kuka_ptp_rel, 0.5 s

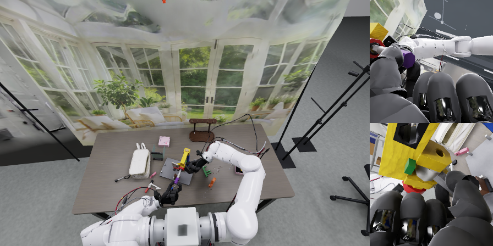R joints -7 -57 -31 -67 -117 43 -74, 413 -31 185, 38 78 -49, 91 -42 4, 7, tips -9 -141 202, -1 -148 191, -10 -118 108, 4 -116 106, 15 -113 97. L joints 90 -41 -33 -98 -127 41 -34, 292 38 213, 82 -29 50, -34 -94 2, 16, tips -9 143 196, -1 155 181, -8 128 111, 4 125 96, 20 119 86. Camera -103 -8 1268, 65 -3 -76, -5 -100 -1

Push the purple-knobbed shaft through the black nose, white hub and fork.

R: GRIP(0.0)
L: PTP_REL {A1 -1.34, A2 -0.88, A3 0.28, A4 0.95, A5 -0.90, A6 0.35, A7 0.83}
L: GRIP(0.0)
